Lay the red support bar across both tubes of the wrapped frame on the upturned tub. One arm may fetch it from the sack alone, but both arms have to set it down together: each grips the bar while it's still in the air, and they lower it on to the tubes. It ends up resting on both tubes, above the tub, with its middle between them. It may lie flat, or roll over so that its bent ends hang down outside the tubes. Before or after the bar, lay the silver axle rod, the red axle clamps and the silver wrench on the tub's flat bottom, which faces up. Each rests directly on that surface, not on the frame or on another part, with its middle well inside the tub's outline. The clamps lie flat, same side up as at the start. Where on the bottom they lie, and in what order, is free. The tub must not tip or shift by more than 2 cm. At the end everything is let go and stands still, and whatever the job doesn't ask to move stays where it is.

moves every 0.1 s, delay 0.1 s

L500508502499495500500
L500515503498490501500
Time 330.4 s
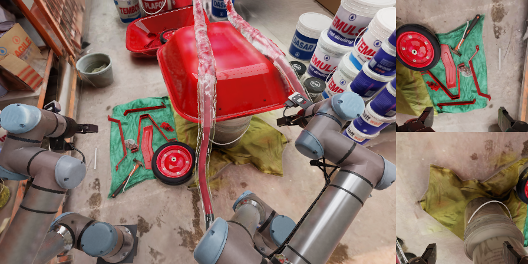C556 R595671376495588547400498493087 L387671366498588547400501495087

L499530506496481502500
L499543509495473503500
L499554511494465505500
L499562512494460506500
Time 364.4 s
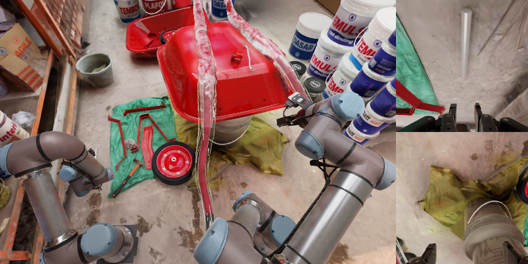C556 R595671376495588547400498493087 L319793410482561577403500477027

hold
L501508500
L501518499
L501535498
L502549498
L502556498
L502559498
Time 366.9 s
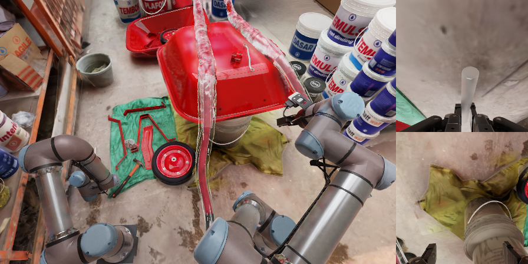C556 R595671376495588547400498493087 L320812409481562576403500476013

L500441500
L500445500
L500459500
L500473500
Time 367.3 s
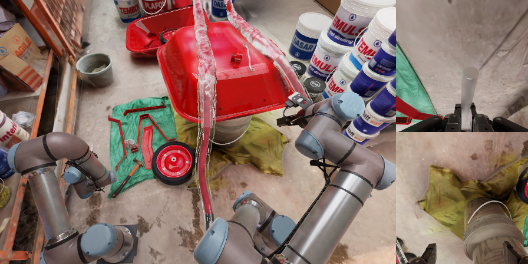C556 R595671376495588547400498493087 L320799409481562576403500476013

L501484500
L501491500
L501494500
L500495500
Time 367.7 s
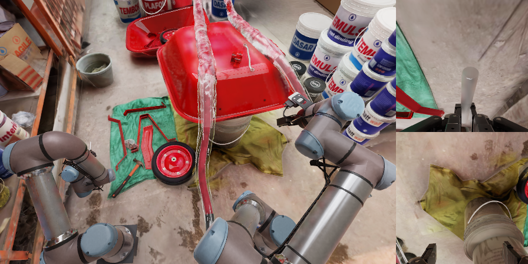C556 R595671376495588547400498493087 L320796409481562576403500476013

L500496500
L500498500
hold
hold
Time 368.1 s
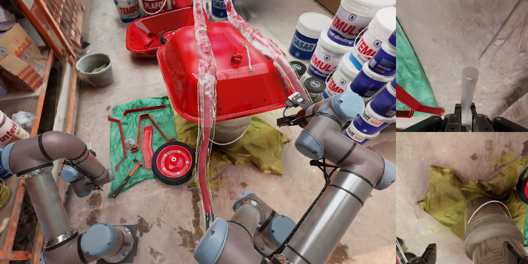C556 R595671376495588547400498493087 L320795409481562576403500476013

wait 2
L507493501
L515485503499501499490
L531468507498501498490
L544453511497502497490
L559438515497502496490
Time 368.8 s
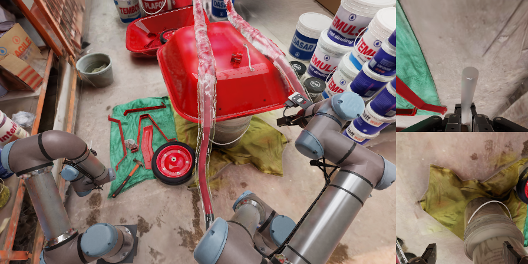C556 R595671376495588547400498493087 L323792410482562576403501477013

L569427517497503496490
L577420518497503496490
L581416518498503496490
L583414518498503496490
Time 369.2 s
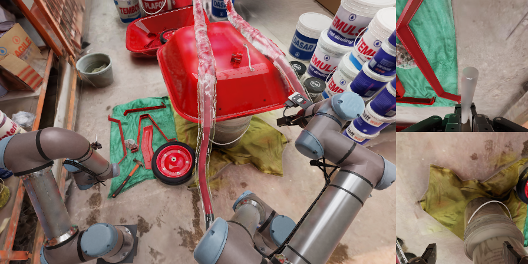C556 R595671376495588547400498493087 L341773415486565575402504479013

L584413517498503496490
L584413517499503496490
L584412517499503496490
L584412516500502496490
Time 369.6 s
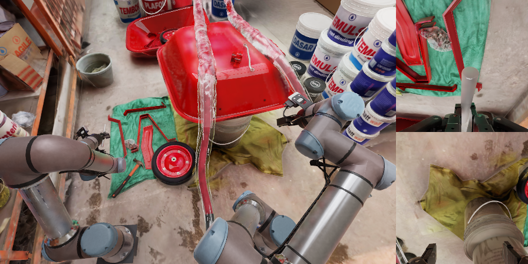C556 R595671376495588547400498493087 L361752420491566574402507482013

L585412516500502496490
L585412516500502496490
L585411517500502497490
L585411517500502497490
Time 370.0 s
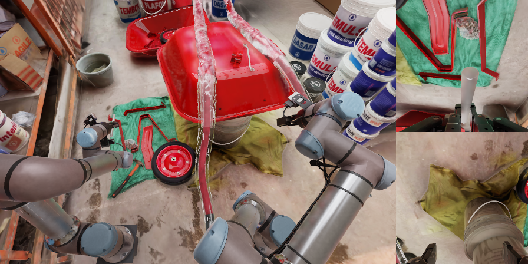C556 R595671376495588547400498493087 L382731424494567574402510483013

L585410516500502497490
L585410516500502497490
L585409516501501497490
L585409515501501497490
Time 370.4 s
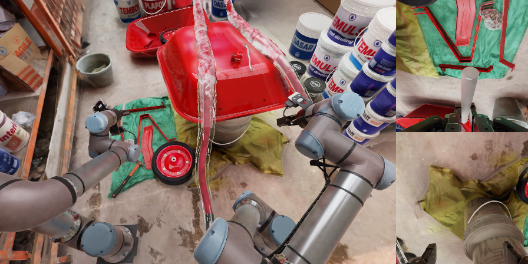C556 R595671376495588547400498493087 L402710428497567574402512485013

L585409515
L585410514500501497490
L585410514
L585410514
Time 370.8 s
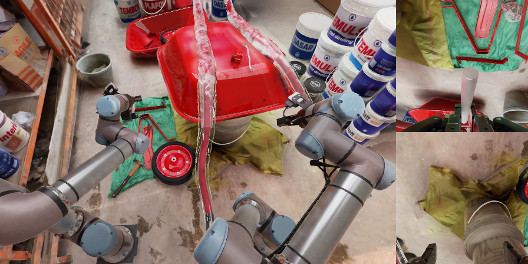C556 R595671376495588547400498493087 L422689432499567574402514486013

L585410514501500498490
L586410513
L587412513501500498490
L587413513
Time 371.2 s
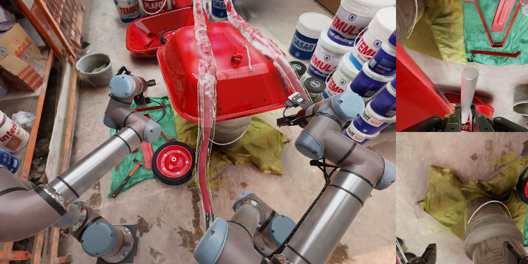C556 R595671376495588547400498493087 L443667436500567575402516486013

L588413513501499498490
L589414513
L590416512501499498490
L592418512502498498490
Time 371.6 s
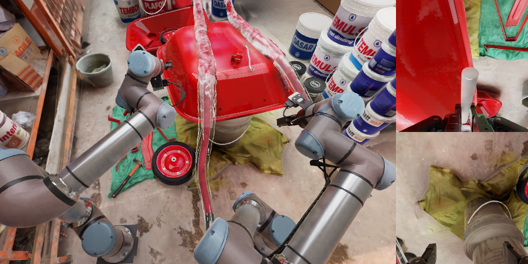C556 R595671376495588547400498493087 L464646439501566575403518486013

L594421511503498498490
L598427510504497499490
L602433509504496499490
L608452505505494500490
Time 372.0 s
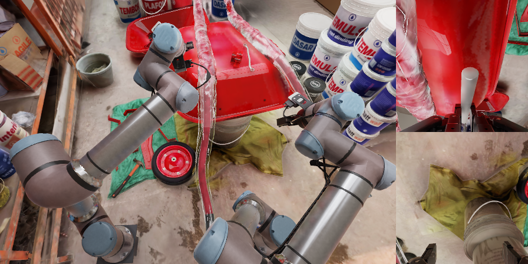C556 R595671376495588547400498493087 L487628442501564577403519484013

L612468502506492501490
L610499495505488504490
L607524490505486505490
L584546492502484506490
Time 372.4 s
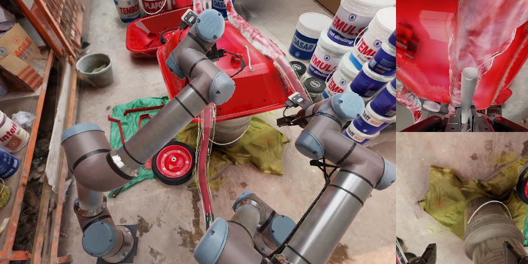C556 R595671376495588547400498493087 L513622443494561579404519478013

L562561495500484506490
L537562504499488504490
L519559512499491503490
L508547514499495502490
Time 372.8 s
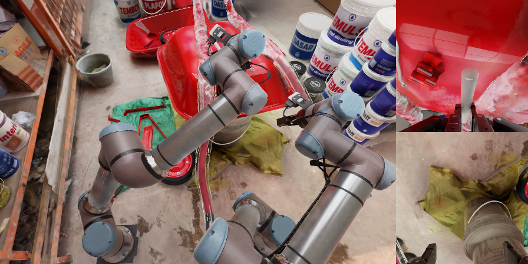C556 R595671376495588547400498493087 L527635442482561577407515466013

L502538515499497501490
L499529514
L498523512
L499516509
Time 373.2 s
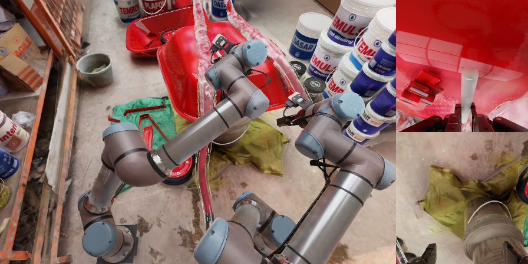C556 R595671376495588547400498493087 L528643445480561576408514464013

L499511506
L500507503500500501514
L500504502500500501513
L500503501500500500513
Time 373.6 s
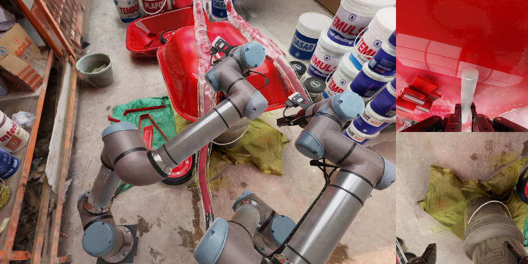C556 R595671376495588547400498493087 L527646447479561576408514464013

L500502501500500500513
L500502501500500500507
hold
hold
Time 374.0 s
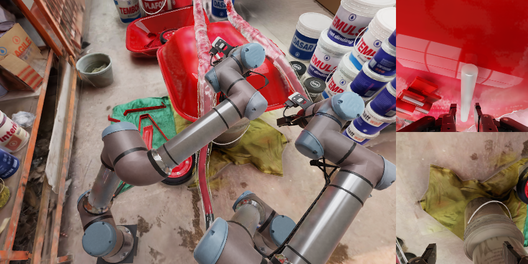C556 R595671376495588547400498493087 L527646447479561576408514464027

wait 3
L502490494
L503481489
L506465482502501500500
L509452477503502499500
L498434484507505497500
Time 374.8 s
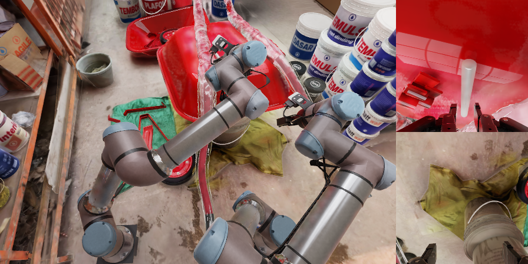C556 R595671376495588547400498493087 L528642445479561577408514464026

L486420491510507496500
L458426504510508495500
L433433514509508494500
L411461519505506494500
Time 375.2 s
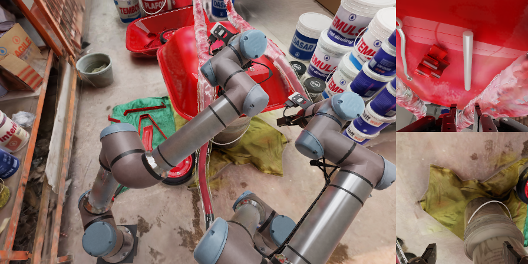C556 R595671376495588547400498493087 L523624443486556582406519471026

L397486519501504495500
L392512516499502496505
L392532513497501497505
L396551510496500498506
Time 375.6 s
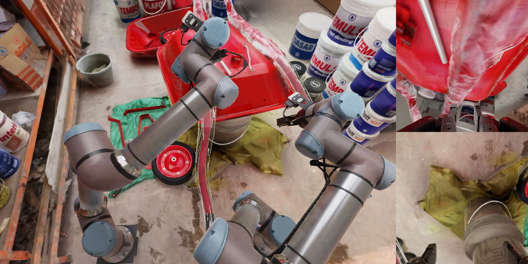C556 R595671376495588547400498493087 L499622448491556583406523474026

L401564508495500499506
L407575506495500500500
L411581505495500501500
L415586504495500502500
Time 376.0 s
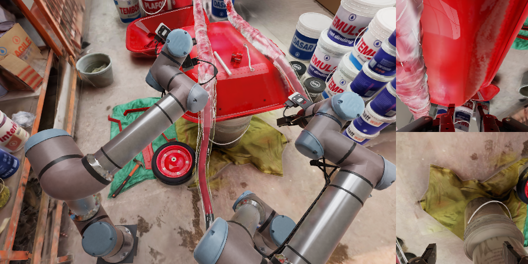C556 R595671376495588547400498493087 L476638450491559580406523473032

L418589503496499502500
L420591502496499502500
L422593502496499502500
L423594502496499503500
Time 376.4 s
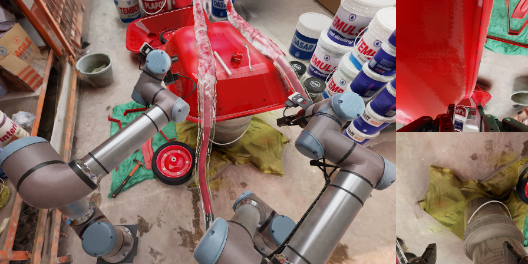C556 R595671376495588547400498493087 L456660451489562578406520472032

L424595502496499503500
L425595502496499503500
L425595501496499503500
L426597502496499503500
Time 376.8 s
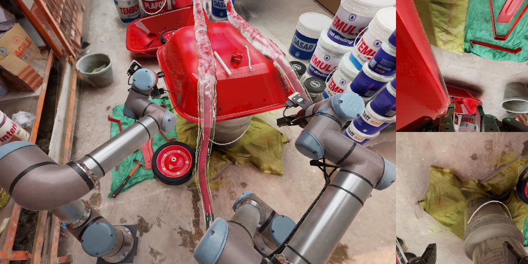C556 R595671376495588547400498493087 L438682452487564576406517470032

L426598501496499504500
L427598501497498504500
L427598501497498504500
L427598501497498504500
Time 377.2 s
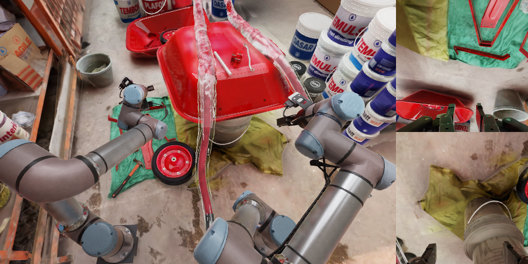C556 R595671376495588547400498493087 L420706453484566574406513469032

L427598501497498504500
L427598500497499503500
L428598500497499503500
L428599500497499503500
